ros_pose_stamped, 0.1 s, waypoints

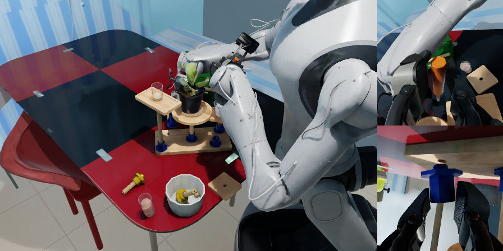R 442 -212 67, 27 64 -72, -96 24 -14, 29. L 215 -227 327, -11 -97 -21, -85 20 -49, 17. Camera 308 780 851, 5 -77 -63, -100 -7 0
right_pose: {position: {x: 0.4423, y: -0.2116, z: 0.0669}, orientation: {x: -0.590, y: 0.715, z: 0.174, w: 0.331}}
right_gripper: {position: 0.0292}
left_pose: {position: {x: 0.2147, y: -0.2270, z: 0.3269}, orientation: {x: 0.348, y: -0.694, z: 0.527, w: 0.346}}
left_gripper: {position: 0.0168}

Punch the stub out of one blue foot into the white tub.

right_pose: {position: {x: 0.4579, y: -0.1796, z: 0.0664}, orientation: {x: -0.540, y: 0.744, z: 0.258, w: 0.298}}
right_gripper: {position: 0.0000}
left_pose: {position: {x: 0.2120, y: -0.2368, z: 0.3243}, orientation: {x: 0.336, y: -0.705, z: 0.524, w: 0.339}}
left_gripper: {position: 0.0000}
